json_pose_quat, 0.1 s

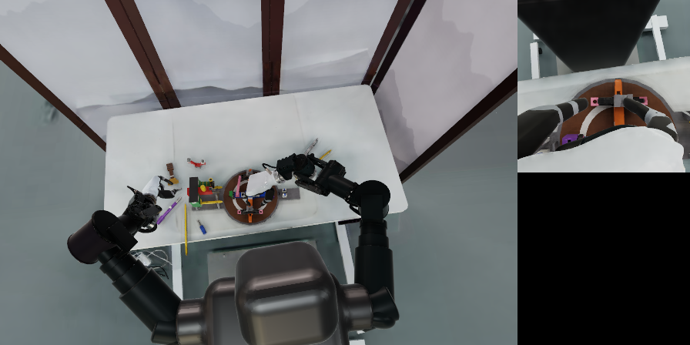R 345 20 138, -51 4 -86, 9 100 -1, 35, tips -31 128 185, -37 178 193, -34 130 137, -57 133 135, -75 133 133. L 439 316 132, 22 -68 -70, 88 44 -16, 26, tips 47 128 182, 54 170 190, 48 129 136, 70 130 131, 89 132 128. Camera 40 19 1244, 36 -2 -93, -8 -100 -2
{"right": {"position": [0.345, 0.020, 0.138], "rotation": [0.267, -0.046, -0.963, -0.009], "gripper": 0.035, "thumb": [-0.031, 0.128, 0.185], "index": [-0.037, 0.178, 0.193], "middle": [-0.034, 0.130, 0.137], "ring": [-0.057, 0.133, 0.135], "little": [-0.075, 0.133, 0.133]}, "left": {"position": [0.439, 0.316, 0.132], "rotation": [0.288, 0.457, 0.800, -0.262], "gripper": 0.026, "thumb": [0.047, 0.128, 0.182], "index": [0.054, 0.170, 0.190], "middle": [0.048, 0.129, 0.136], "ring": [0.070, 0.130, 0.131], "little": [0.089, 0.132, 0.128]}}

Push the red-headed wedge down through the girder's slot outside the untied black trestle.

{"right": {"gripper": 0.040, "index": [-0.036, 0.177, 0.193]}, "left": {"position": [0.439, 0.324, 0.118], "rotation": [0.279, 0.465, 0.802, -0.250], "gripper": 0.027, "index": [0.054, 0.170, 0.189], "ring": [0.069, 0.130, 0.131]}}
